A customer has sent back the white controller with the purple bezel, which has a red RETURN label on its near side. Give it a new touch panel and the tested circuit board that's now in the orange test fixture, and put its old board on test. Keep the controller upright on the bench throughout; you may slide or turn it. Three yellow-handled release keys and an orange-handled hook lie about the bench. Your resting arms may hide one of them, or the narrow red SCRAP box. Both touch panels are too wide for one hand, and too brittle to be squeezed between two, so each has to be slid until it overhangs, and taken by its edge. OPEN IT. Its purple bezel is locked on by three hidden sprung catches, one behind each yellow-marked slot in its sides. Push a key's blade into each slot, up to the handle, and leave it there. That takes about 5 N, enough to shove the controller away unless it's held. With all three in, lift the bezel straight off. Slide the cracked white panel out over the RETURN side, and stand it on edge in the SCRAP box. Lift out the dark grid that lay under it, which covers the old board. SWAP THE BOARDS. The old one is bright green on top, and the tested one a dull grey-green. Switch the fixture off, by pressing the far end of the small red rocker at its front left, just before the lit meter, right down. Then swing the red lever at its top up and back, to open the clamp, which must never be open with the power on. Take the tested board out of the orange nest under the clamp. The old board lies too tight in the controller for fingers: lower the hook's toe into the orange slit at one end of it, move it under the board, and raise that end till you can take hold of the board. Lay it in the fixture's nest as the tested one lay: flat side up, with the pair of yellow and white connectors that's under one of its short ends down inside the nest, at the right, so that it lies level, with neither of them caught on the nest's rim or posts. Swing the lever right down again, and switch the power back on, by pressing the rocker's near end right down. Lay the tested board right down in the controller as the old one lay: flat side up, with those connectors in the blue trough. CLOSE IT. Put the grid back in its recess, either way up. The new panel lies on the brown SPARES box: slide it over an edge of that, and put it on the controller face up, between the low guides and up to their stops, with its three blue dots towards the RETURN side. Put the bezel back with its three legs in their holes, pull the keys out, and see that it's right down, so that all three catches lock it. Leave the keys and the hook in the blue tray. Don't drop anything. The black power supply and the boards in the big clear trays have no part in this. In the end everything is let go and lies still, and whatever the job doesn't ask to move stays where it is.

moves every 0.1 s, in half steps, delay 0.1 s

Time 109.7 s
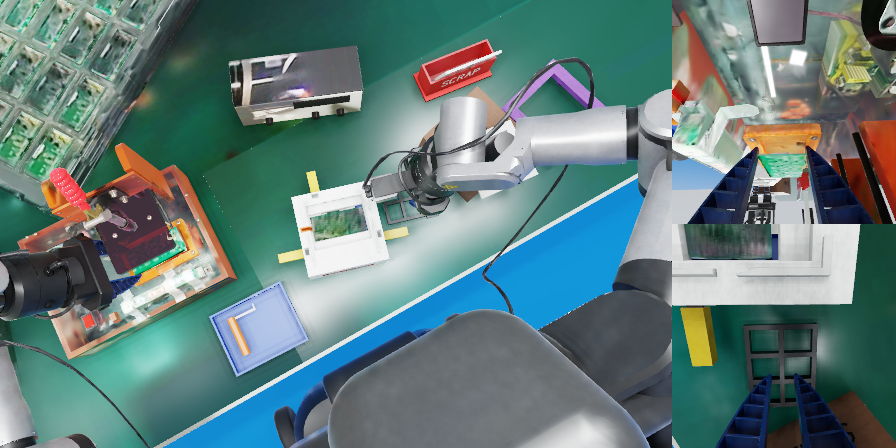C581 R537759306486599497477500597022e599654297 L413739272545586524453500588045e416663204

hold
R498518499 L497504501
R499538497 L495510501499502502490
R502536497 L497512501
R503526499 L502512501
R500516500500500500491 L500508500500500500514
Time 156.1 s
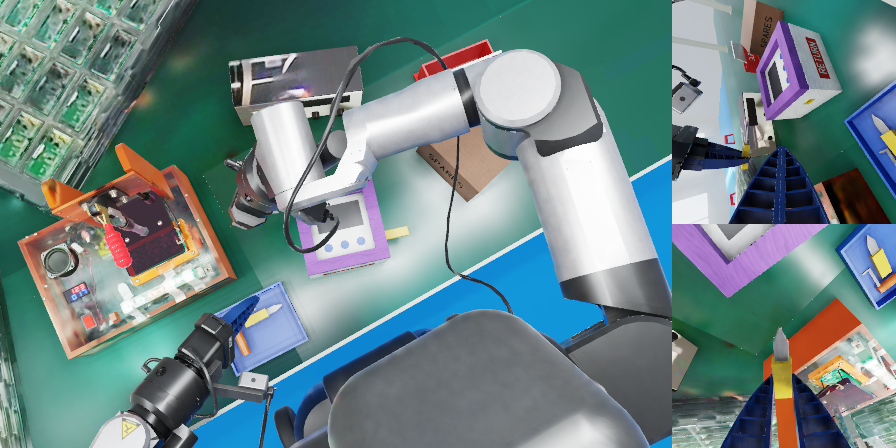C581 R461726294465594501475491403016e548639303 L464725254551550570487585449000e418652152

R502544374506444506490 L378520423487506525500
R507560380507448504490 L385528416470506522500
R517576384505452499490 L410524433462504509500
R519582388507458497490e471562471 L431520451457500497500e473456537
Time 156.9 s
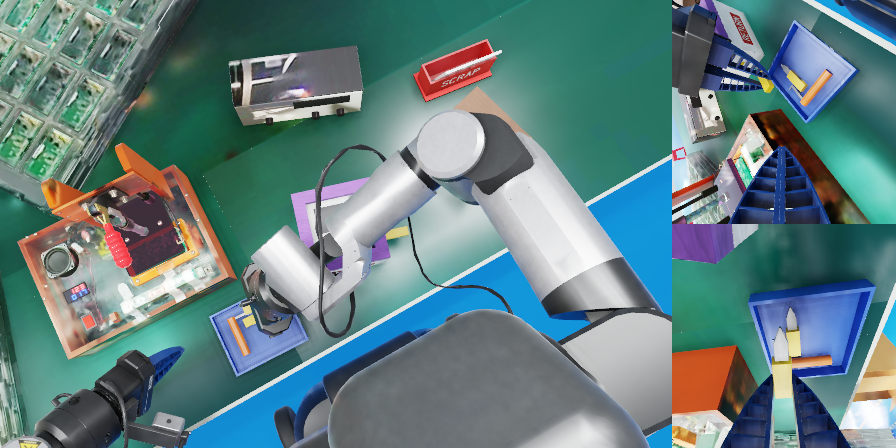C581 R464753248469594487539500408016e537656292 L437731236546573550475565428000e415637152

R510564450503484495490
R505560489
R505542508e512536484
R505522503e514528492
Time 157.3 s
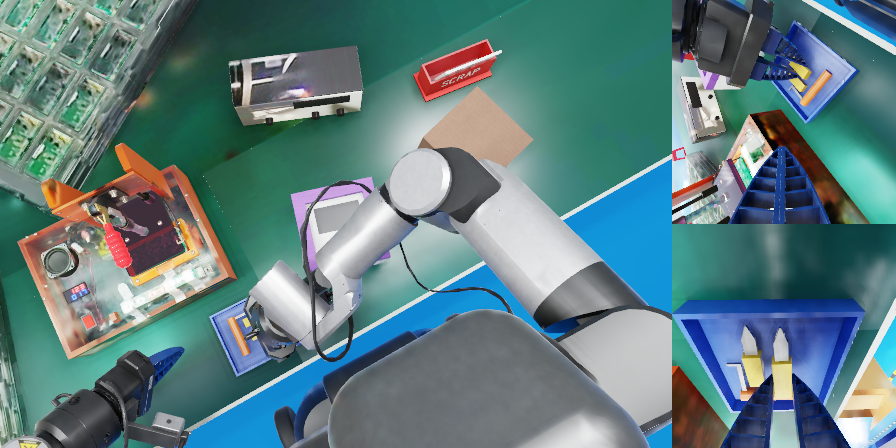C581 R465764241472595486546501411016e533663286 L437731236547573550475565428000e415637152

R502508501
R501502503
hold
hold
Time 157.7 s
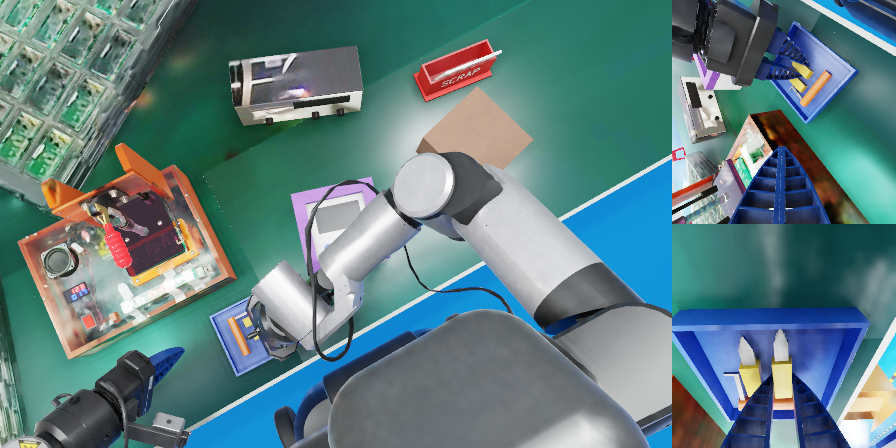C581 R465765241472595486546500411016e535665285 L437731236547573550475565428000e415637152

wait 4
R501502503500500500514
R499500502500500500506
hold
hold
R501474503
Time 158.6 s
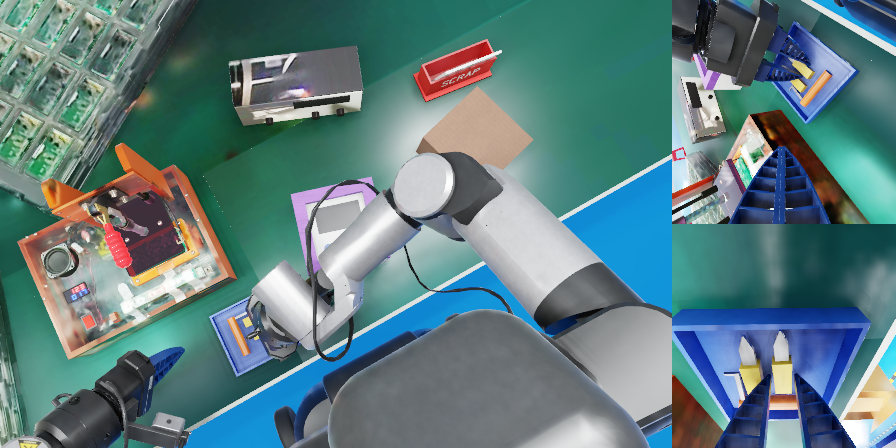C581 R465765241472595486546500411022e535665286 L437731236547573550475565428000e415637152

R501448503
R513430513486538496500e540490534
R531424526472574492500e573506542
R544428536466584494500
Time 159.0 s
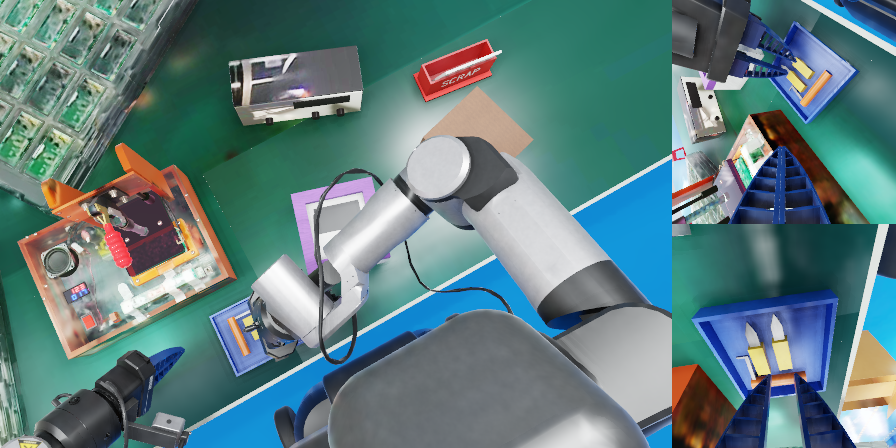C581 R469752244472595485519490402022e542663291 L437731236547573550475565428000e415637152

R546430540466582494500
R555438545465582493505
R560444548465582493505
R568454553465582493505
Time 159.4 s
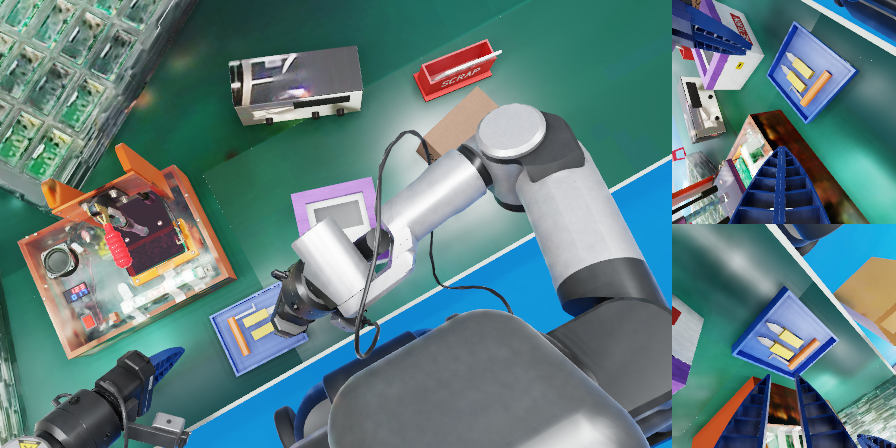C581 R479739254466592480457466416026e563663298 L437731236547573550475565428000e415637152

R569458556465580493500
R575466558464580490500
R578470557463580491500e622492481
R581480556463582491505e623488472
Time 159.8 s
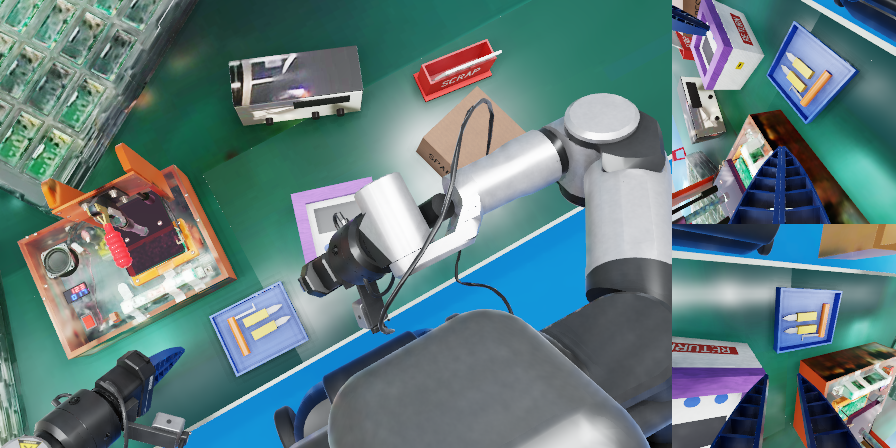C581 R494731266459589479418454467028e587661298 L437731236547573550475565428000e415637152

R583488556462582489505
R585498552462582489500
R584506551464582490500
R583522544462582489500
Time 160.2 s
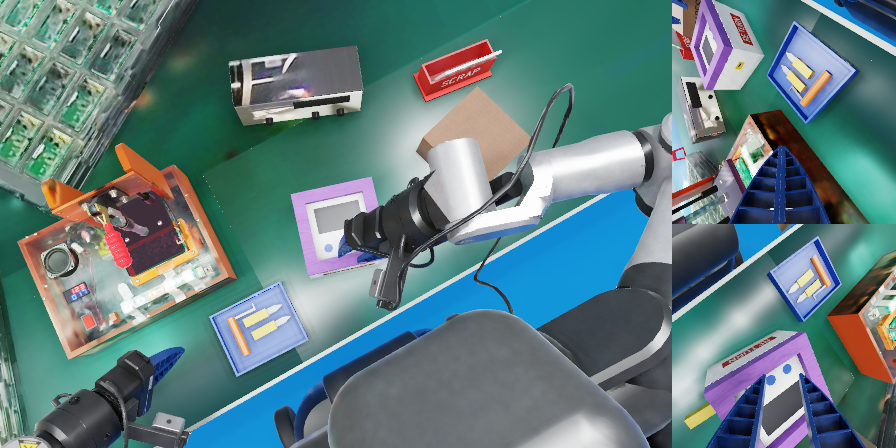C581 R511730277452586482415460535032e608655291 L437731236547573550475565428000e415637152

R580532542462582486500
R574548540462582486500
R566558538462584486500e540512454
R555568529463576487500e524532456
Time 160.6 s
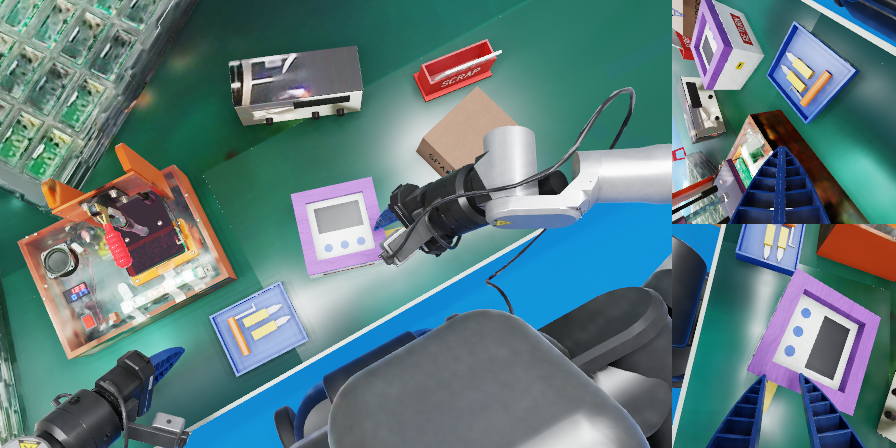C581 R525738285451586487451485586032e619653284 L437731236547573550475565428000e415637152

R539572524467568489500
R519556511483538494500
R506538501496508500500
R500518496
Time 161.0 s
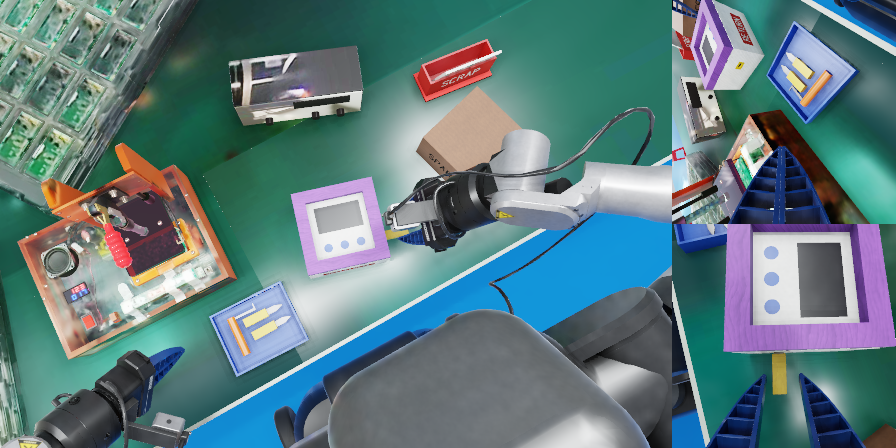C581 R530749289451586490478499598032e621658278 L437731236547573550475565428000e415637152

R502508497
hold
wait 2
L516506528498502496500
L529512555494504494500
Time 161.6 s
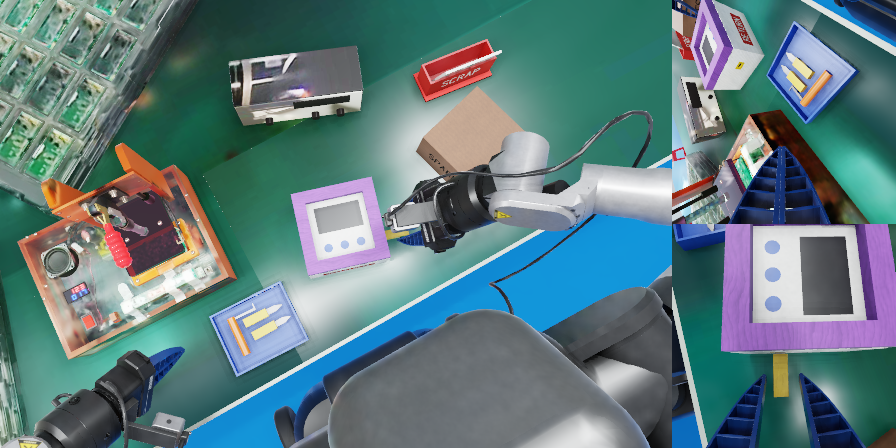C581 R530750288451586489478500598032e621659278 L438732237548573549476564427000e414640154

L555512583498508496500
L580510596501512498500
L597502599503514499500
L599498595503512502500
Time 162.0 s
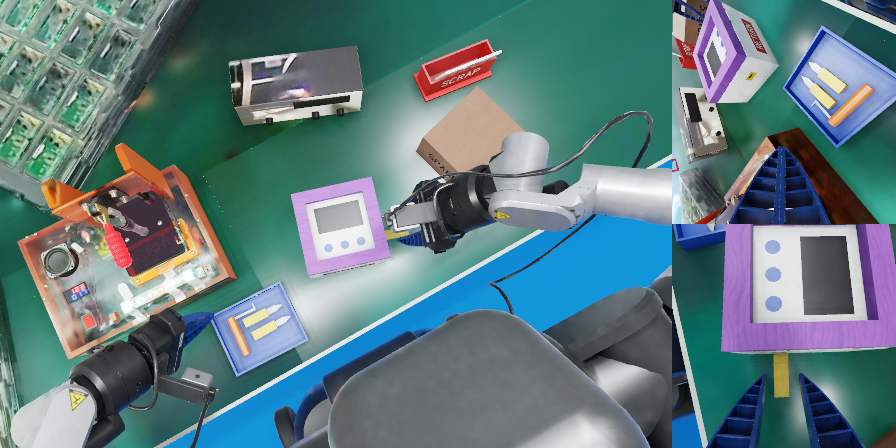C581 R530750288451586489478500598032e621659278 L453735255552573544474563427000e412652166

L605494590505510503500e507568577
L610492584505508503500e519574577
L615492573503504502500
L620492564503502502500
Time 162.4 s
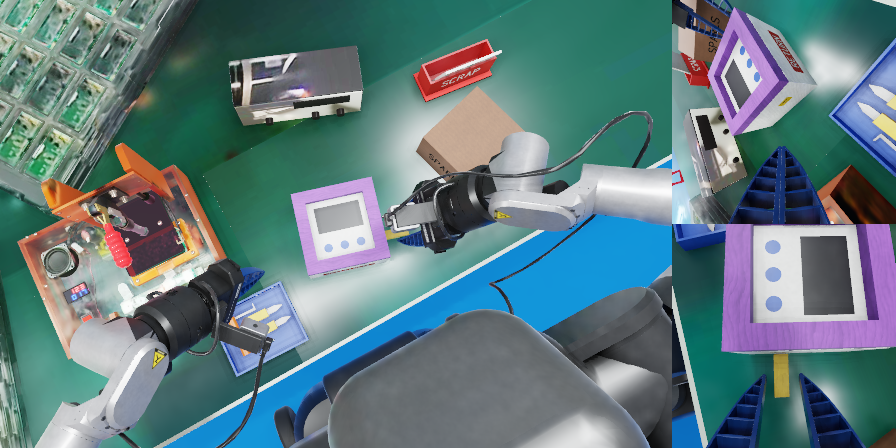C581 R530750288451586489478500598032e621659278 L475734272552574543470563428000e415666182

L627498538505494503500
L633504516505486503500
L622516481503482499500e589602484
L605524459502478497500e600596451
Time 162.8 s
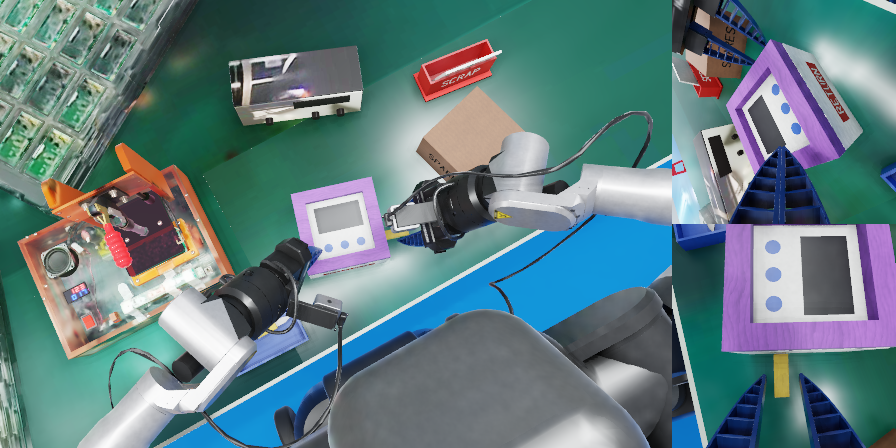C581 R530750288451586489478500598032e621659278 L499735277545574550475564428000e426680189

L558526467499486497500
L524522484
L498518499
L499518497
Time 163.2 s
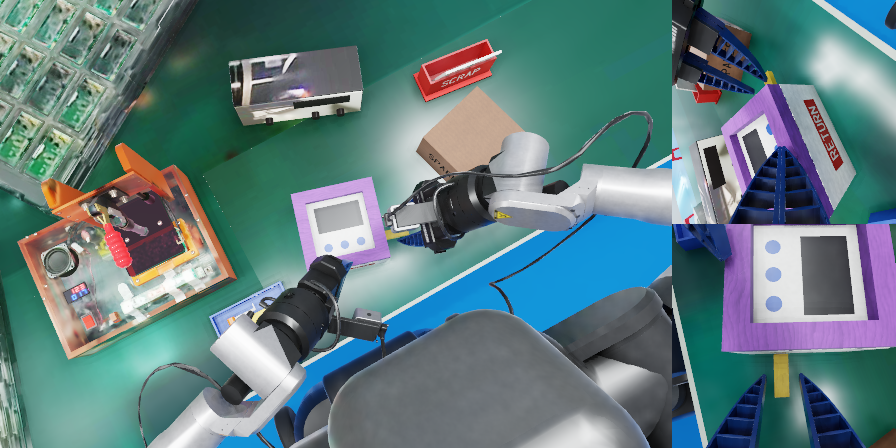C581 R530750288451586489478500598032e621659278 L507740272543574553480564426000e436690184

L500516500
L500516500
L499512497
L498512496
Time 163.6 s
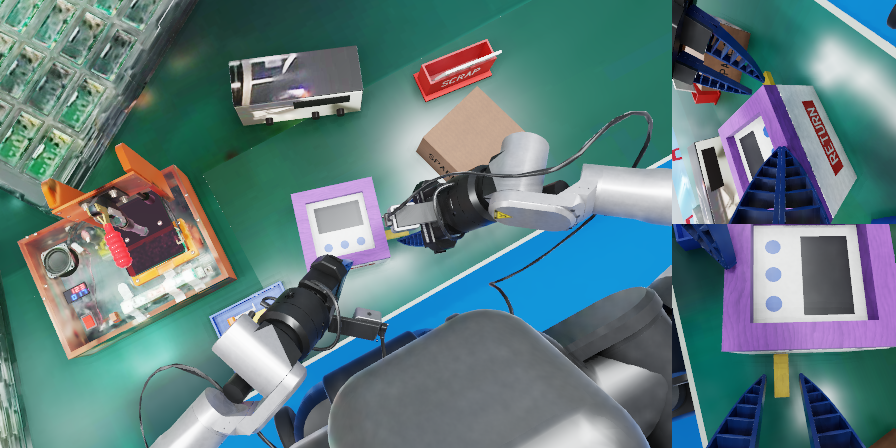C581 R530750288451586489478500598032e621659278 L507741273543573553480565427000e436690184

L496512495
L497512493
L497512493
L497512493
L497512493
L497512493
R500508500 L497512493
R503516499 L497512493
R504518498 L497512493
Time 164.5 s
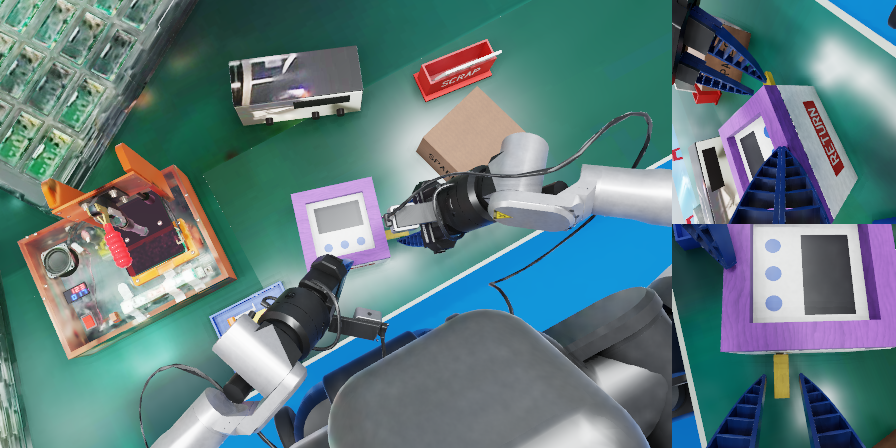C581 R530752288451586489478500598032e620660278 L507741273543573554480565427000e436690184

R504516498 L497512493
R501516498 L497512493
R502518501 L497512493
R501512503 L497512493
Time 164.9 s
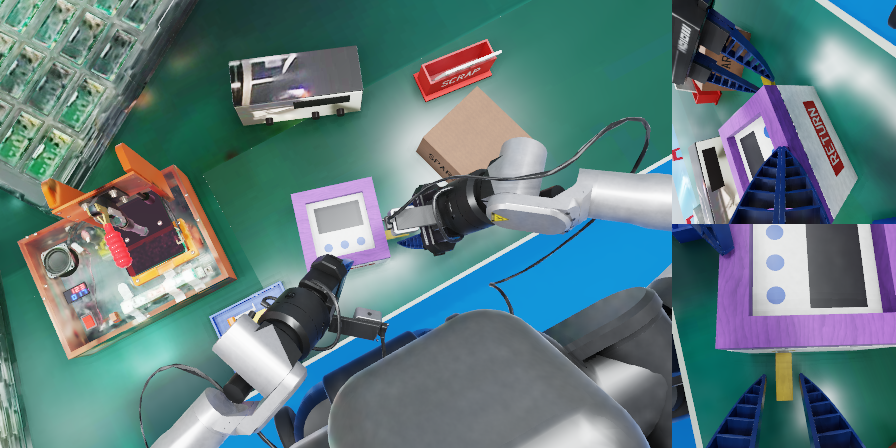C581 R530755287451586489478500598032e620661277 L507741273543573554480565427000e436690184

R501508503501500498491 L497512493
R499508502501498498491 L497512493
R499504502500500500471 L497512493
R499500502500500500475 L497512493
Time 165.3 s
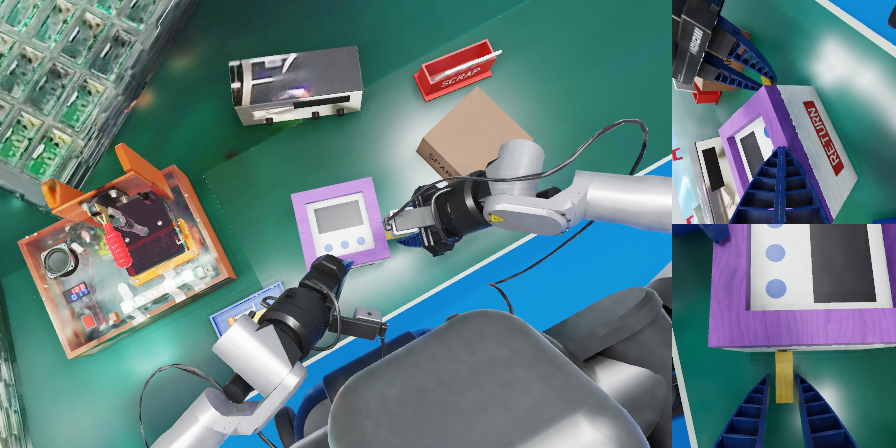C581 R531757288451587489478500598017e619662277 L507741273543573554480565427000e436690184

R499500502500500500484 L497512493
R499498502500500500484 L497512493
R499498502502500501484 L497512493
R499498502501500498490 L497512493
L497512493
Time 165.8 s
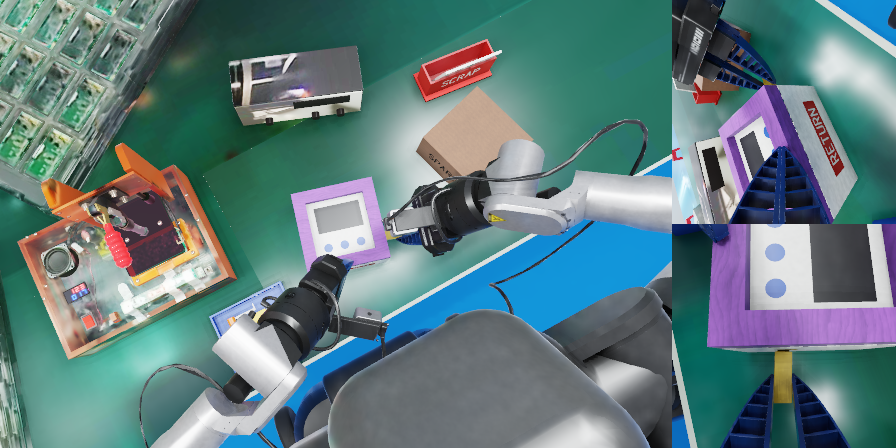C581 R531757287452587489478500598016e619662277 L507741273543573554480565427000e436690184

R507498504 L497512493
R514498504 L497512493
R512500503 L497512493
R512500503 L496512495
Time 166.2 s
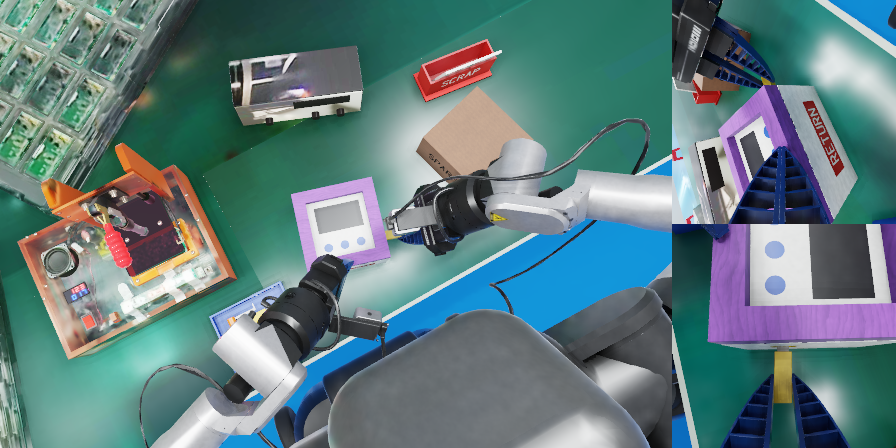C581 R532757288452587489478500598016e620662277 L507741273543573554480565427000e436690184

R516500505 L496512495
R516500505 L497512493
R516500505 L494512494
R516500505 L494512494
